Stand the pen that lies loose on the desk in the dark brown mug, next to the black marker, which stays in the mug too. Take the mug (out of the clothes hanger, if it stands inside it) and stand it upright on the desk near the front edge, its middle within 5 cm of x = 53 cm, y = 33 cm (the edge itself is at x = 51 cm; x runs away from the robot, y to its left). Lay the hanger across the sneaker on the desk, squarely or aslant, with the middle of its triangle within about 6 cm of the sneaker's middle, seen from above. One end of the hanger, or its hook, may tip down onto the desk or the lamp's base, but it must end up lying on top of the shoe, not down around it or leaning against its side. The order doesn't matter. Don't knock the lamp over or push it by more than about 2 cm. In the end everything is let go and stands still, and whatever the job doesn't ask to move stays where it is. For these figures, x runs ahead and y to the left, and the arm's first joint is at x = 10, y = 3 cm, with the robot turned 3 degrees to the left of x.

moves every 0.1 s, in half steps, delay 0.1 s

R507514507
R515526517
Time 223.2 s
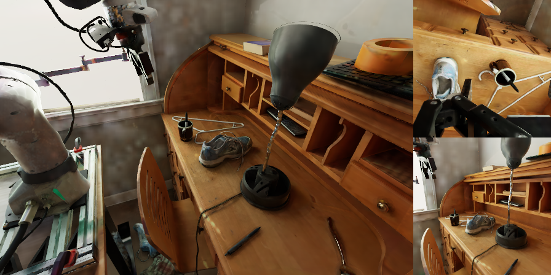C534 R451555415511598515444494582084e346479336

R536556539498498501500
R553582559497494502500
R570612581492488505479
R583630595487482510479
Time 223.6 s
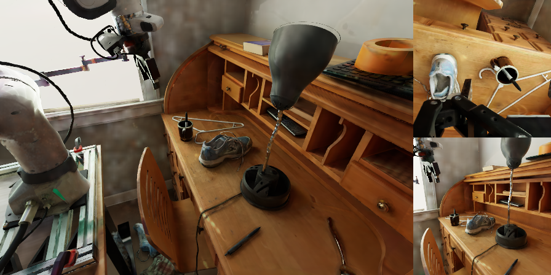C534 R456562419512598515443495582083e353474341

R591640604481474514463
R598642608477470517474
R604636610479470515467
R604632610481470514476
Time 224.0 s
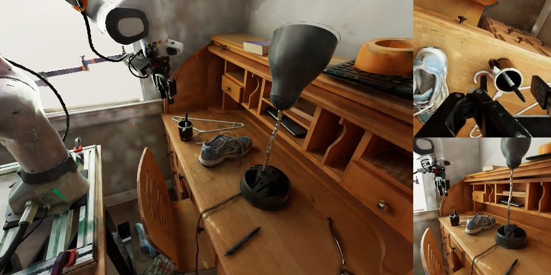C534 R465581431507599508435498576046e377466358

R594616597486476511487
R585598586489482509500
R565574563493488504500
R549552547497492502500
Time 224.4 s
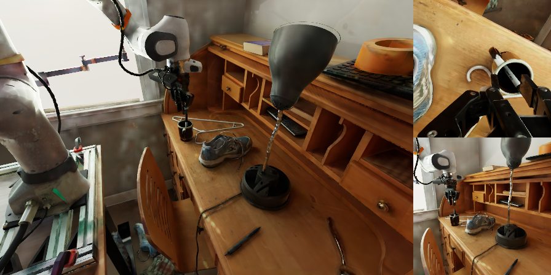C534 R476598443500600501428500569028e401468375

R532528529
R521508518
R515498512
R511494507
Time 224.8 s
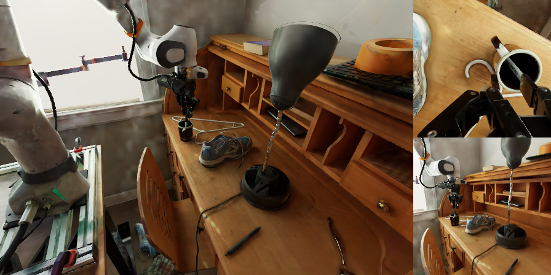C534 R480604447499600500427499568028e409471381

R509494506
R508496505
R505498504
R504500502
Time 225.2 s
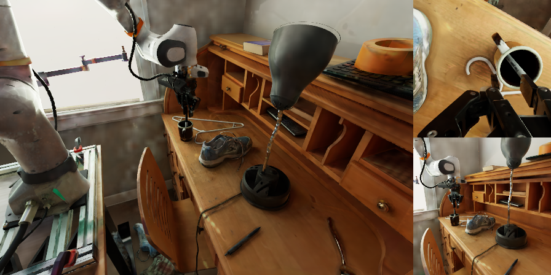C534 R481603447500600500426500568028e409471381

hold
hold
hold
hold
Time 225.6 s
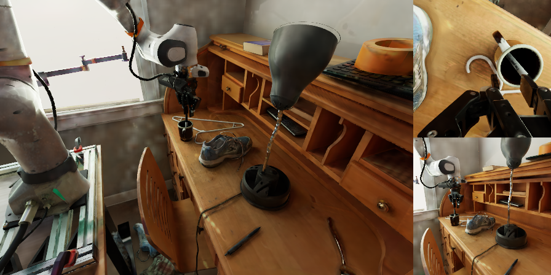C534 R481603448500600500426500567028e409471381

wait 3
R499512498
R500524500
R503552501
R505570504
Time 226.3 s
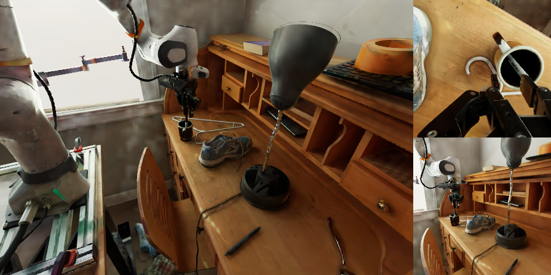C534 R481606447499600499426500567028e411472382

R508564505
R509562506
R510554505
R510542505
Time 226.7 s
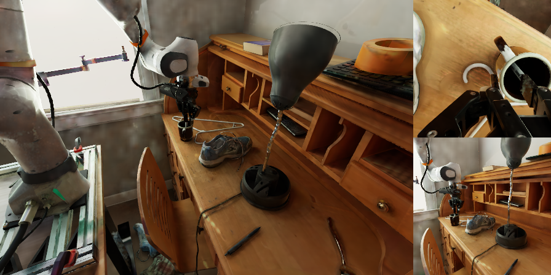C534 R481614447498600499425499566028e415475385

R512538504
R511532503
R511528503
R509526504
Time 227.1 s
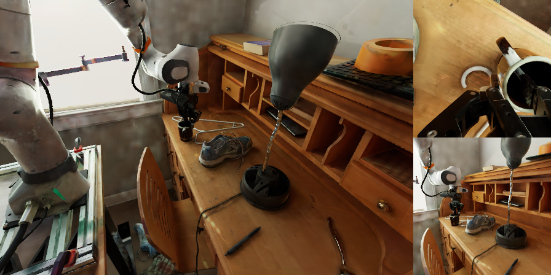C534 R481620448498600499425499566028e418477387

R509518504
R508518502
R508518502
R508520502
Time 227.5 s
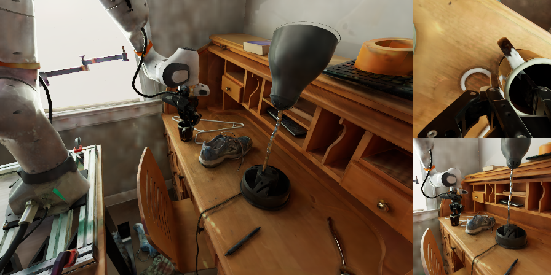C534 R481623448498600499425499566028e420478388

R508516502
R508512502
R508506502
R508502502500504496500
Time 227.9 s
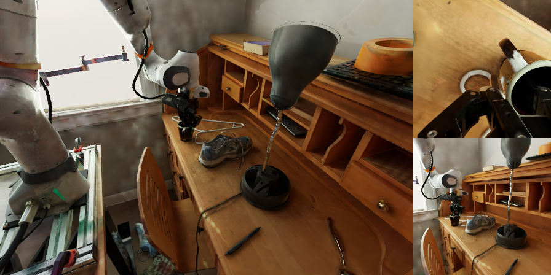C534 R481625448498600499425499566028e421479389

R508502502500504496500
R506502501501504497500
R504502502501504497500
hold
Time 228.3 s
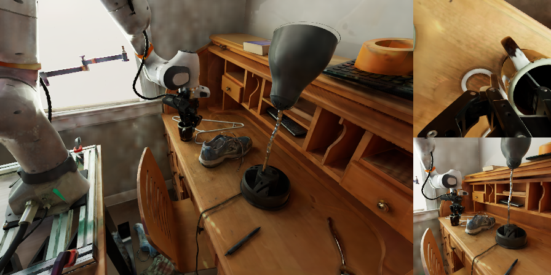C534 R482625448499600499425500566028e421479389

hold
hold
hold
hold
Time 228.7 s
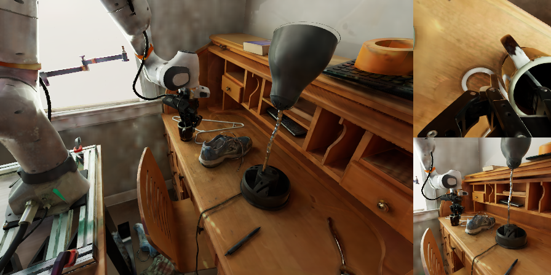C534 R482625448499600499426500567028e421480390

hold
R499500498500500500472
R499500498500500500472
R499500498500500500475
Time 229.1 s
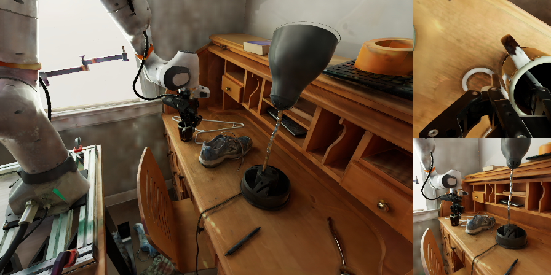C534 R482625448500600499426500567015e421480390

R499500498500500500485
R499502498500500500492
R498502497500500500492
R498502497500500500492
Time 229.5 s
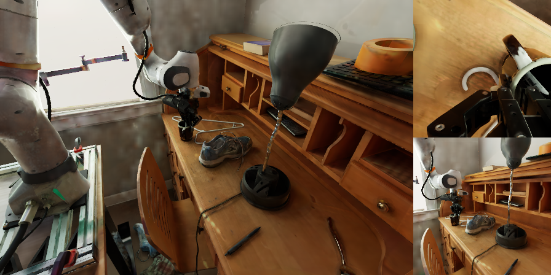C534 R482625448500600499426500567008e421479390

R498502497
R498502497
R498502497
R498502497
R499484498
R499466498
R498454497
R498442497
R495446496
R495452496
R493460497
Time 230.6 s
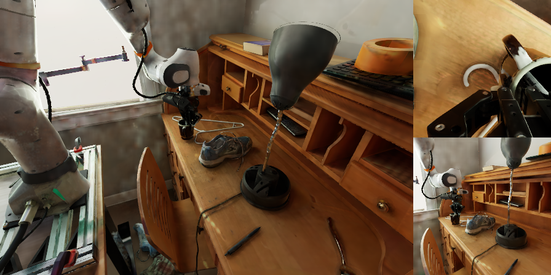C534 R483622449500600499426501567007e420479389

R493466497
R493468497
R493468497
R494470499
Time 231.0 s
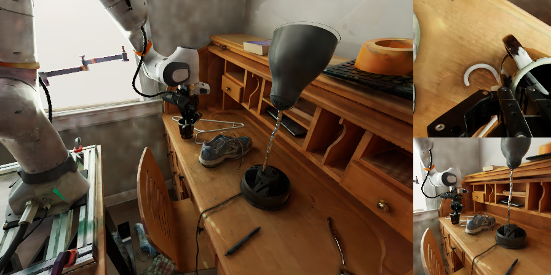C534 R483621448500600499426501567007e419478388

R496476500
R496488500
R494498501
R497506502
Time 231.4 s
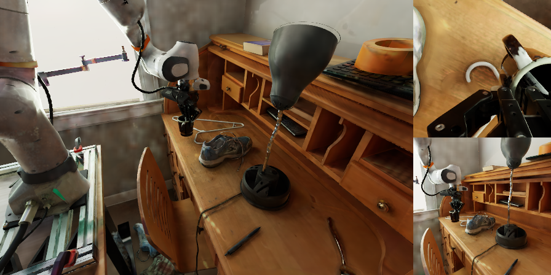C534 R482617448500600499425501567007e417476386

R498508504
R502506503
R505504504
R505504504
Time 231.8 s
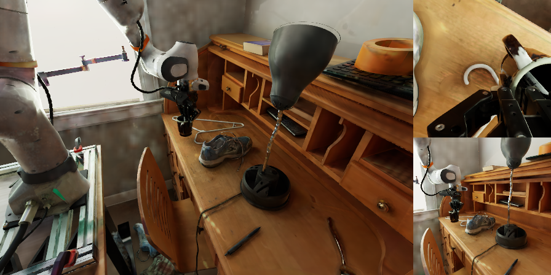C534 R481617448500600499426501567007e417476386

R507504503
R505504504
R505504504
R505504504
R505504504
R505504504
R505502504
R505500504
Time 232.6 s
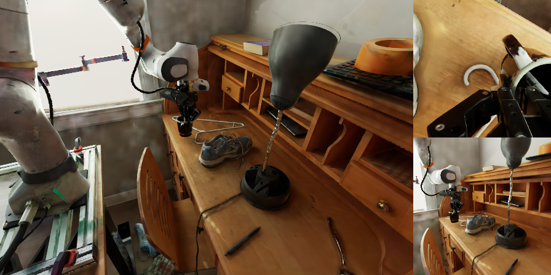C534 R481617448499600499426500567007e417476386

R505500504
R504500502
hold
hold
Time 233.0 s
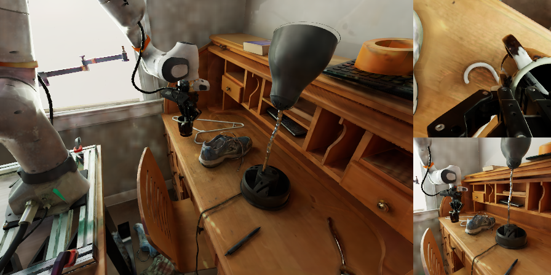C534 R482618448500600499426500567007e417476387

hold
R489498512
R476496526
R459500547
R445504563
R434508576
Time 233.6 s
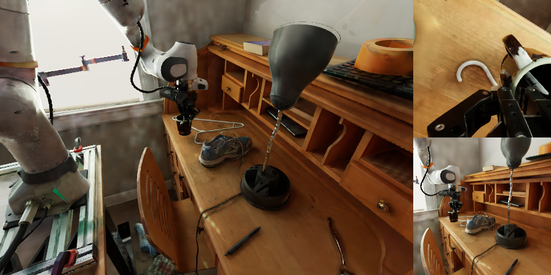C534 R478617453499600500424500565007e417477388

R432510583
R448520563499506498493
R466528545499506498493
R487534520498506497493
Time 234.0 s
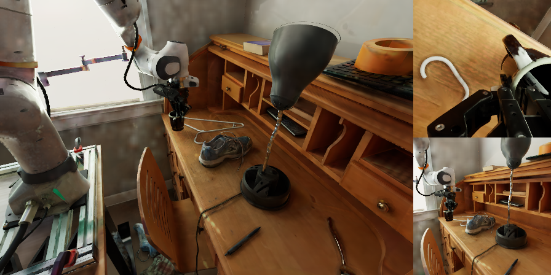C534 R469619463499600501424498565007e416478391

R499536506496506498493
R503526501496504498493
R504516500495504496493
R504506500497504495493
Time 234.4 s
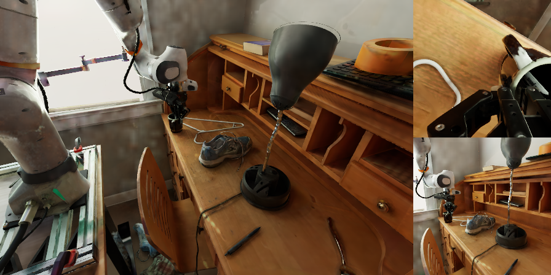C534 R468624465498600501425498566007e418480394

R504500500497504495493
R503498498497504495493
R502498496495504496493
R502498496495502496493
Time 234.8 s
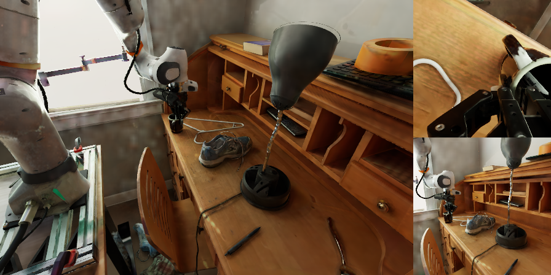C534 R469624465498600501425498567007e418480394

hold
hold
hold
hold
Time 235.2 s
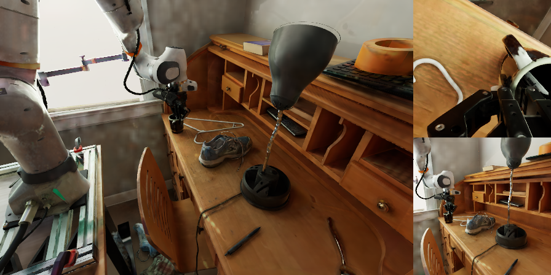C534 R469624465500600499426500567007e418480395

R500498496
hold
hold
R498498497500500500521
R499498498500500500521
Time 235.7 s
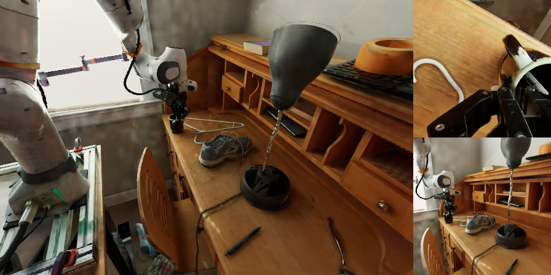C534 R469624465500600499426501567008e418480395

R499498498500500500520
R496500498500500500510
R494504494
R494504494
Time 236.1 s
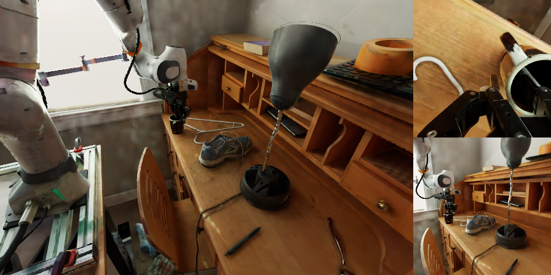C534 R469623465500600500426501567028e417480395

R494504494
R495504496
R495504496
R495504496
R496502498
hold
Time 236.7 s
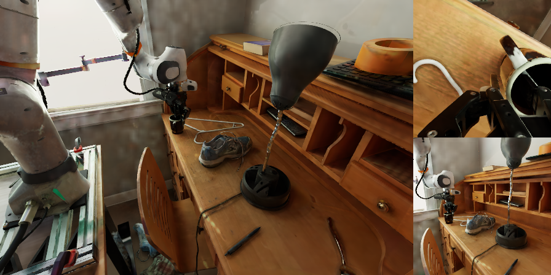C534 R469624464500600499426501567028e417480395

R501484502
R502466503
R501430502
R498398501
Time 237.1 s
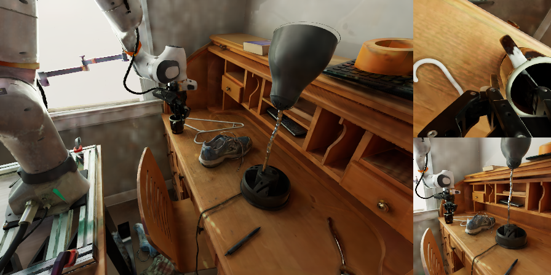C534 R469622464500600499426501567028e416479394

R496382500
R494380499
R493404500
R494430501
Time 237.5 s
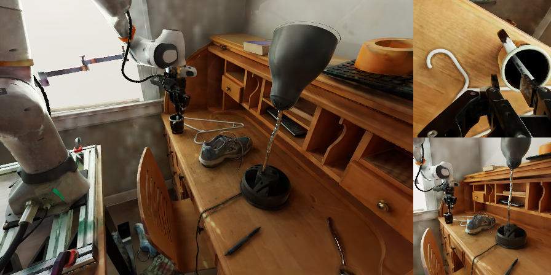C534 R469607464502600498426503567028e410474388

R495462503501500506500
R495484503503500508500
R496496505503500508500
R497500507503500508500
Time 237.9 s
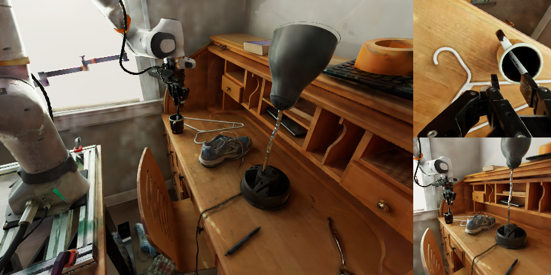C534 R469600464502600498426503567028e406471385

R500500507503498505500
R500500507503498505500
R501500506
R503500505
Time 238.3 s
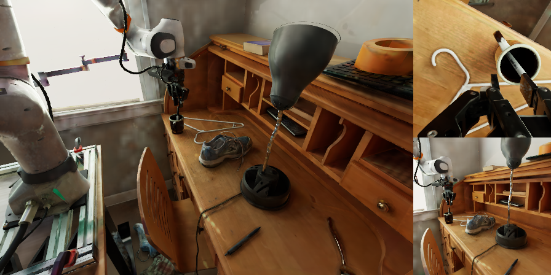C534 R468600464501600499426502568028e406471384

R503500505
R503500505
R501500506
R500502504
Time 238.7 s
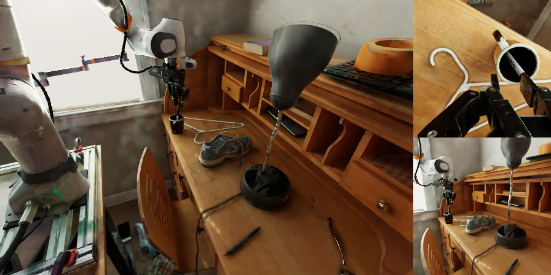C534 R468600464500600500426500567028e406471384

R502504503
R501504502
R503504501
hold
